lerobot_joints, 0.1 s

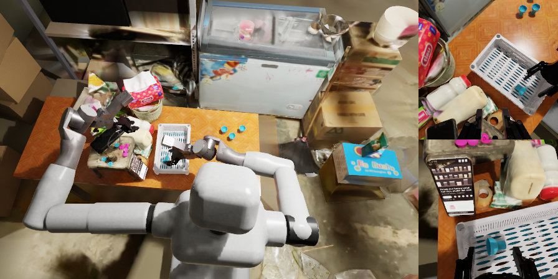R joints 58 5 -86 -82 52 41 5, 355 247 118, 12 70 -71, 99 -17 0, 58. L joints -114 94 105 -103 -42 47 -63, 412 385 304, 40 -42 -82, -72 -69 0, 29. Camera -125 30 1257, 46 2 -89, 7 -100 1
{"right_j1.pos": 57.7, "right_j2.pos": 4.9, "right_j3.pos": -86.3, "right_j4.pos": -82.0, "right_j5.pos": 52.1, "right_j6.pos": 41.0, "right_j7.pos": 5.2, "right_grip.pos": 83, "left_j1.pos": -114.3, "left_j2.pos": 94.5, "left_j3.pos": 104.9, "left_j4.pos": -103.3, "left_j5.pos": -42.1, "left_j6.pos": 46.8, "left_j7.pos": -62.7, "left_grip.pos": 42}

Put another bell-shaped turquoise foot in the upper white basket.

{"right_j1.pos": 56.9, "right_j2.pos": 6.2, "right_j3.pos": -85.3, "right_j4.pos": -82.7, "right_j5.pos": 52.6, "right_j6.pos": 40.9, "right_j7.pos": 3.8, "right_grip.pos": 82, "left_j1.pos": -114.3, "left_j2.pos": 94.5, "left_j3.pos": 104.9, "left_j4.pos": -103.3, "left_j5.pos": -42.1, "left_j6.pos": 46.8, "left_j7.pos": -62.7, "left_grip.pos": 42}
